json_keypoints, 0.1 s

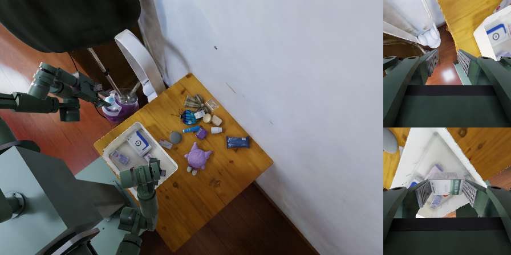R 323 -105 138, -10 19 -98, -69 -72 -7, 56. L 370 293 171, 23 -11 -97, -42 -91 0, 42. Camera 391 -299 1239, 18 21 -96, 77 -64 0
{"right": {"points": [334.8, -127.9, 255.1, 349.3, -78.1, 140.4, 297.2, -132.6, 135.1]}, "left": {"points": [341.9, 305.7, 287.2, 356.8, 264.8, 171.2, 383.2, 321.1, 171.4]}}

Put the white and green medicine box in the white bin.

{"right": {"points": [324.7, -77.5, 247.8, 328.4, -25.3, 133.2, 295.3, -94.5, 126.4]}, "left": {"points": [341.9, 305.5, 287.2, 356.3, 263.7, 171.1, 383.6, 322.0, 171.4]}}
